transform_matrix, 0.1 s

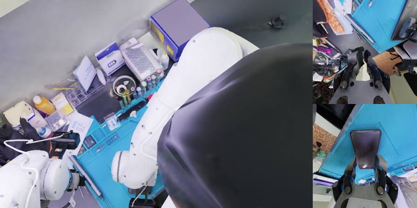R 223 76 39, 0 0 -100, 68 74 0, 52. L 314 235 145, 0 -1 -100, -67 -74 0, 0. Camera 159 64 906, 24 -19 -95, -63 -78 0
right matrix: -0.735 0.678 -0.004 0.223 0.678 0.735 0.003 0.076 0.005 0.000 -1.000 0.039; gripper: 0.052
left matrix: 0.742 -0.671 0.002 0.314 -0.671 -0.742 -0.006 0.235 0.005 0.003 -1.000 0.145; gripper: 0.000

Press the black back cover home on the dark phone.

right matrix: -0.736 0.677 -0.003 0.211 0.677 0.736 -0.005 0.079 -0.001 -0.006 -1.000 0.039; gripper: 0.009
